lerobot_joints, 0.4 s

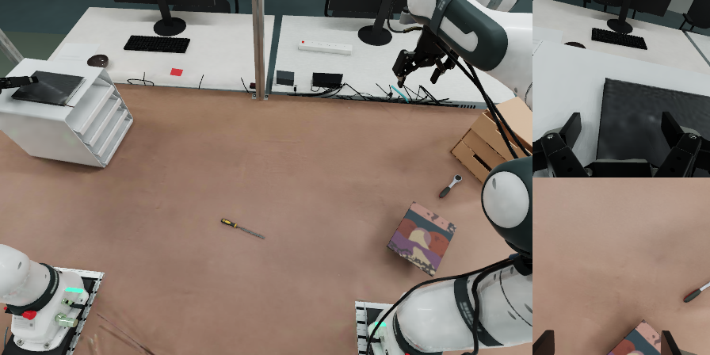R joints 7 0 -2 -92 -4 92 -6, 560 -487 461, -1 -7 -100, 19 -98 6, 88. L joints -5 12 39 -119 -93 136 98, 651 791 307, 83 -22 -52, -10 -96 25, 87. Camera -112 -145 989, 53 6 -84, 10 -100 0
{"right_j1.pos": 7.3, "right_j2.pos": 0.3, "right_j3.pos": -2.0, "right_j4.pos": -91.7, "right_j5.pos": -3.6, "right_j6.pos": 92.0, "right_j7.pos": -5.9, "right_grip.pos": 100, "left_j1.pos": -5.3, "left_j2.pos": 12.3, "left_j3.pos": 38.7, "left_j4.pos": -119.1, "left_j5.pos": -92.6, "left_j6.pos": 136.1, "left_j7.pos": 98.0, "left_grip.pos": 100}

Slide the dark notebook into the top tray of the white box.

{"right_j1.pos": 7.3, "right_j2.pos": 0.3, "right_j3.pos": -2.0, "right_j4.pos": -91.7, "right_j5.pos": -3.6, "right_j6.pos": 92.0, "right_j7.pos": -5.9, "right_grip.pos": 100, "left_j1.pos": -6.6, "left_j2.pos": 10.4, "left_j3.pos": 37.9, "left_j4.pos": -121.1, "left_j5.pos": -93.1, "left_j6.pos": 138.2, "left_j7.pos": 98.6, "left_grip.pos": 100}
